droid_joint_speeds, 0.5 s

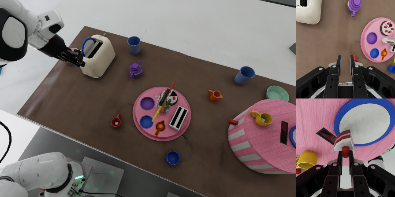R joints -19 23 -1 -73 10 68 23, 532 -526 251, -38 29 -88, -64 -76 3, 14. L joints 34 -39 -21 -127 -30 100 16, 428 399 345, 25 -22 -94, 8 -97 24, 20. Camera 151 -4 859, 40 16 -90, 36 -93 -1

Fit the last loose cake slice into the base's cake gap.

[0.11, 0.10, 0.04, 0.15, 0.15, 0.02, 0.33, 1.00, 0.00, 0.00, 0.00, 0.00, 0.00, 0.00, 0.00, 0.77]
